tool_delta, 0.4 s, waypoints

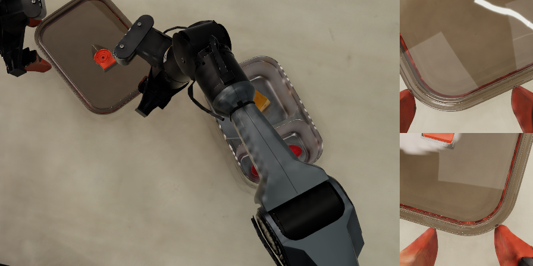R -69 808 355, -33 93 19, 55 3 84, 52. L -286 814 430, 37 93 8, 26 -1 -97, 85. Camera 887, 0 95 31, 100 0 0

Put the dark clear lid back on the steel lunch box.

R459499431494511503499 L599573501488504514498
